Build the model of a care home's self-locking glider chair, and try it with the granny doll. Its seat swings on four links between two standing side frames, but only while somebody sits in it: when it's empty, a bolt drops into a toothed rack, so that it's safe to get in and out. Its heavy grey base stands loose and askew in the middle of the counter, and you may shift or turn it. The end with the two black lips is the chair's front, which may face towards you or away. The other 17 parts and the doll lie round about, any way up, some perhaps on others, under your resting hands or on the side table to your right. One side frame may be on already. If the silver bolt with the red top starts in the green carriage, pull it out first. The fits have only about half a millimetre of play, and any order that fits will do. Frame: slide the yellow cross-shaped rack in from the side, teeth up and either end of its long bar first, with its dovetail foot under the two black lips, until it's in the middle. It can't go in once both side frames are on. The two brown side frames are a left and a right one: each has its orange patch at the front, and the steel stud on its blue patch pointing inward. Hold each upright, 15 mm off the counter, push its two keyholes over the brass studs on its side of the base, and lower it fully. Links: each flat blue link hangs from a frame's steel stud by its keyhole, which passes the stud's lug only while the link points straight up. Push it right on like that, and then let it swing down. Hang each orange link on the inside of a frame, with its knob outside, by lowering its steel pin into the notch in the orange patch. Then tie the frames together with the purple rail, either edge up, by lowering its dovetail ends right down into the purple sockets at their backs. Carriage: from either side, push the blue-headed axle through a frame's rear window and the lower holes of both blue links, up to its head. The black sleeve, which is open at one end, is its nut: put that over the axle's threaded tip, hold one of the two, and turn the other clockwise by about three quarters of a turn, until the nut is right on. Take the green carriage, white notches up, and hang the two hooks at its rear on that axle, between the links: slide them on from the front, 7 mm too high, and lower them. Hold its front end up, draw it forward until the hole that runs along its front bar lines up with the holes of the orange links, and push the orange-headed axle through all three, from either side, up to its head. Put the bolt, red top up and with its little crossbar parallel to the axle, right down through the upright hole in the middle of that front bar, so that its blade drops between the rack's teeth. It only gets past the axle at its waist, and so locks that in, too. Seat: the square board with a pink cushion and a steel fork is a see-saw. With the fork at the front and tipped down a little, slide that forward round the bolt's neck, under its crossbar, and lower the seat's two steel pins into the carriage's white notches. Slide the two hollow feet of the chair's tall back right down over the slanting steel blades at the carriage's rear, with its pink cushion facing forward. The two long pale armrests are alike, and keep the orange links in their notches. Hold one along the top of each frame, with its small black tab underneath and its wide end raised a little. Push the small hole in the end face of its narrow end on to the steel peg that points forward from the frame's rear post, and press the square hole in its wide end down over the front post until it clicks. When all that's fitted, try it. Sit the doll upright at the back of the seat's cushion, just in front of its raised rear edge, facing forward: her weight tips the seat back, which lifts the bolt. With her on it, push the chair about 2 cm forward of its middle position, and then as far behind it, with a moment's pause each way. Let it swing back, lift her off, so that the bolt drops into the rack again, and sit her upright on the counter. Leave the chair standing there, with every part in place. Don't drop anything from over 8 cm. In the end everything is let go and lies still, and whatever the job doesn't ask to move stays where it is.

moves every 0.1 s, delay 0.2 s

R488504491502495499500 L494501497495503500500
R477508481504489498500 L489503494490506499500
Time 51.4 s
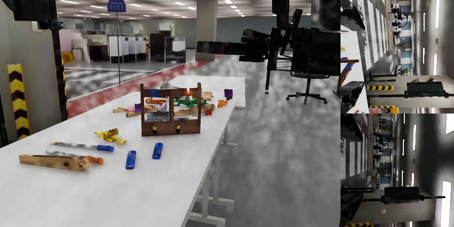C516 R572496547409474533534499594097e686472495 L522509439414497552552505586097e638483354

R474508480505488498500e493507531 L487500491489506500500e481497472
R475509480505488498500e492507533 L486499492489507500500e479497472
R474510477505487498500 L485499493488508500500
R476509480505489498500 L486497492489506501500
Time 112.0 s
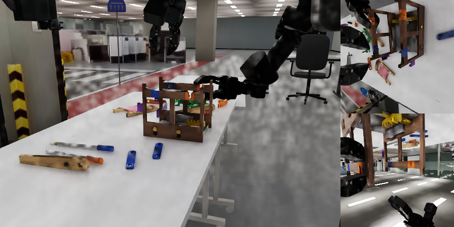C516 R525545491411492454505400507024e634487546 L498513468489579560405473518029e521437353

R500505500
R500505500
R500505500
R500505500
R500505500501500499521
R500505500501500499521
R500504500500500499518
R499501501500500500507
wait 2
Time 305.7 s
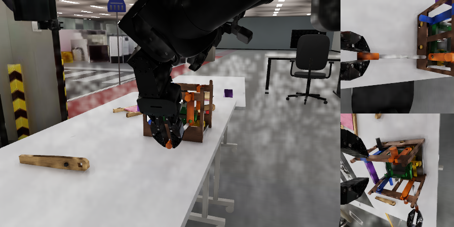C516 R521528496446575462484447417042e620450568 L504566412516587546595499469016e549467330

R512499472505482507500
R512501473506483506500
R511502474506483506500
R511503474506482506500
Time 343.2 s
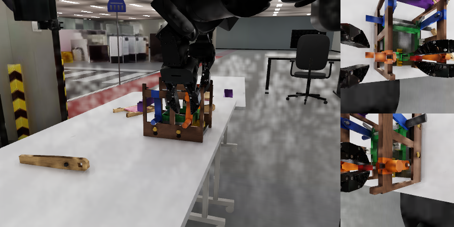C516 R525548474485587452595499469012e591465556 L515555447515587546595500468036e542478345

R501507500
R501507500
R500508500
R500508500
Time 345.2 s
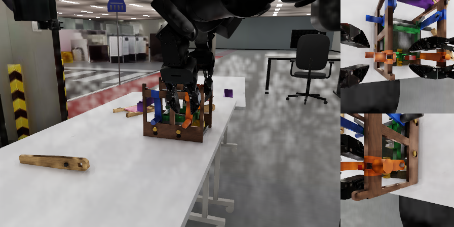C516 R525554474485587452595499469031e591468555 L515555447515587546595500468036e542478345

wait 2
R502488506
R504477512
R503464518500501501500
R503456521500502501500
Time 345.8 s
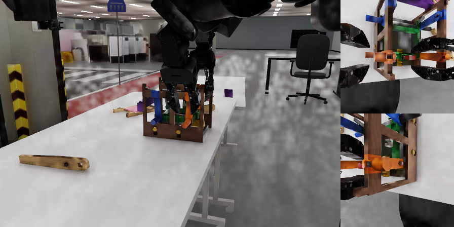C516 R526551476486587452595498469032e592466557 L515555447515587546595500468036e542478345

R501449523500509501500
R499445523500516501500
R497449523500518501515
R496455524500519501515
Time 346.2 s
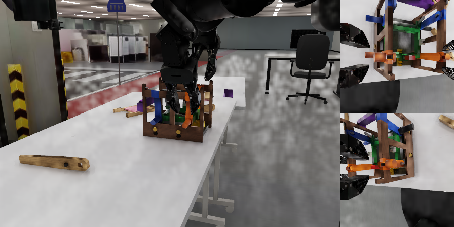C516 R529534485483587454591496460032e598457563 L515555447515587546595500468036e542478345

R498468525500519501511
R499478526500519501500
R501487526500519500500
R500491526500519500500
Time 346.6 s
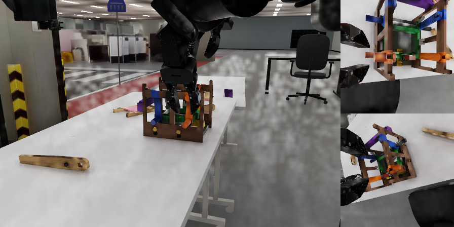C516 R529519494471587460577496436045e605452566 L515554447515587546595500468036e542478345

R501496526500519499500
R501498526500520499500
R501500526500520499500
R502500526500519499500
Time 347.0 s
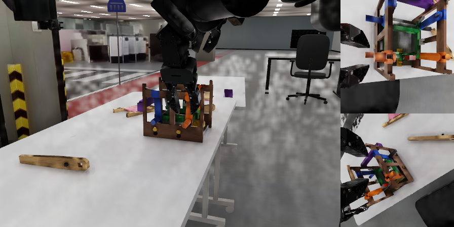C516 R530516504462587469555495417046e613448568 L515554447515587546595500468036e542478345

R503501526500519499500
R503501526500520498500
R504502525499520498500
R503501526500519499500
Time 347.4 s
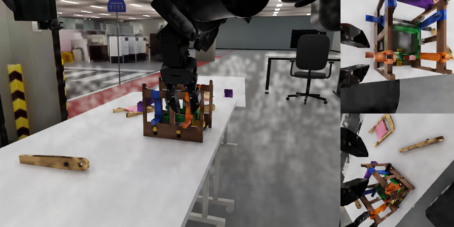C516 R530515515456588481529494405046e621444569 L515554447515587546595500468036e542478345

R505502526500519498500
R505501523499519498500
R505502524500519498500
R505502523500519499500
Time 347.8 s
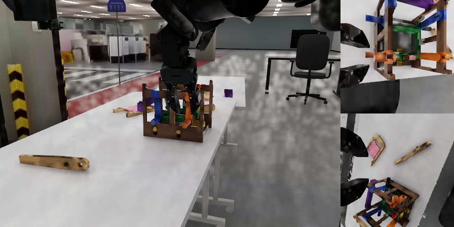C516 R531515526454588494500493400046e627440569 L515554447515587546595500468036e542478345

R505503523500519499500
R506504523500519498500
R506507523499519498500
R505509523499519498500
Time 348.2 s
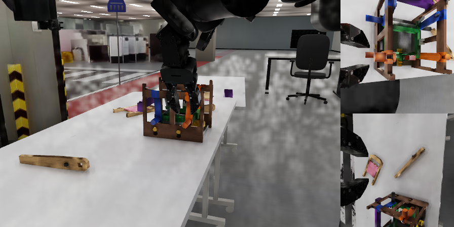C516 R532516537455589507471493404046e631437569 L515554447515587546595500468036e542478345

R506512524500519498500
R505514524500519498500
R506518524499519498500
R505520523499519499500
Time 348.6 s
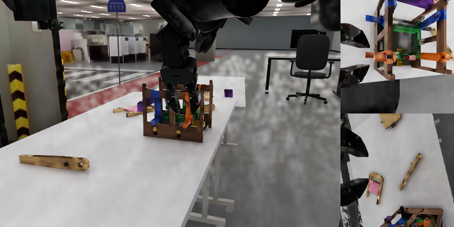C516 R533519547461590518446493416046e632437569 L515554447515587546595500468036e542478345

R506524523499520498500
R505527523499520498500
R505529523499519498500
R506530522500518498500
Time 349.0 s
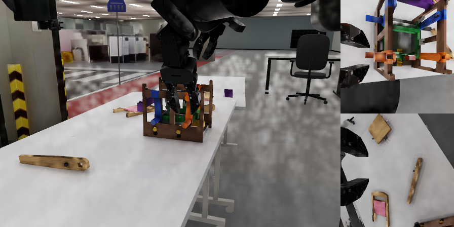C516 R535527557468591528424493436046e631440569 L515554447515587546595500468036e542478345

R504519513500511498500e496518498
R504519513499511498500e496519497
R503523520499516499500
R503518515500512499500
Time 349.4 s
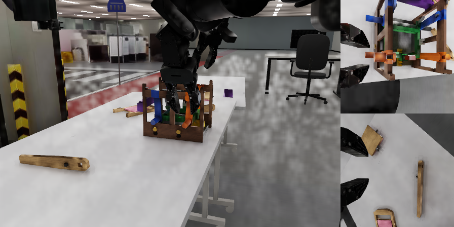C516 R537537565478592533411495454046e627447568 L515554447515587546595500468036e542478345

R502518514500512499500
R503524520500516499500
R504519514500512499500
R504519514500512499500
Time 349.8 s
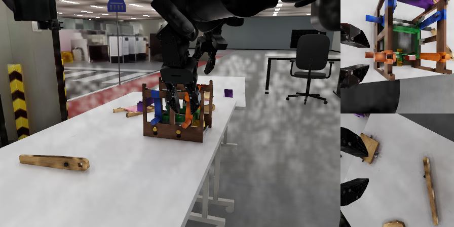C516 R537545572485592537404495473046e625454567 L515554447515587546595500468036e542478345

R503524519500516499500
R504519514500511498500
R504517513499510498500
R503518515499513499500
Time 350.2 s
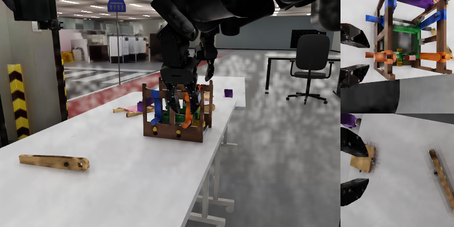C516 R538553579494592539400497492046e621462565 L515554447515587546595500468036e542478345

R502517515500513500500
R500509508500507500500
R500506507500506500500
R499507508500507500500
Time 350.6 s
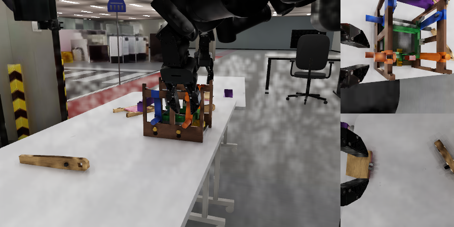C516 R540561584501592538400498507046e617467562 L515554447515587546595500468036e542478345

R500508507500506500500
R500506506500505500500
R499505505499505500500
R499504504499504500500
